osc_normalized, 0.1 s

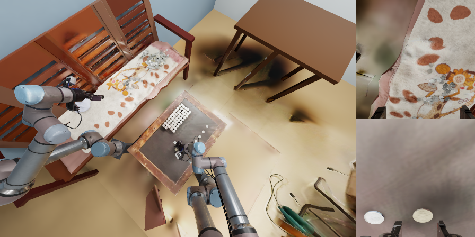R 201 -85 25, -26 51 -82, -90 -44 1, 45. L 370 539 352, 48 1 -87, -1 100 1, 88. Camera 250 -94 989, 23 9 -97, 34 -94 0

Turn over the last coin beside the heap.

[-0.003, -0.003, -0.003, 0.045, 0.025, 0.001, -0.03, 0.000, 0.000, 0.000, 0.000, 0.000, 0.000, -1.00]
